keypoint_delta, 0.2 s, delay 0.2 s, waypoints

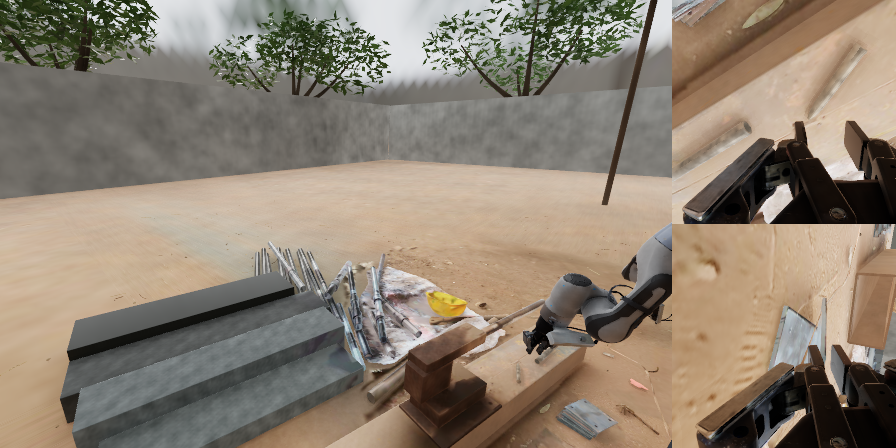R 1476 935 1419, -80 43 -41, -35 -90 -26, 14. L 731 768 981, -8 96 25, -100 -7 -3, 36. Camera 981, 0 28 96, 100 0 0

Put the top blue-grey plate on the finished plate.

R531465526504519510489472495 L501500500494500499503501501
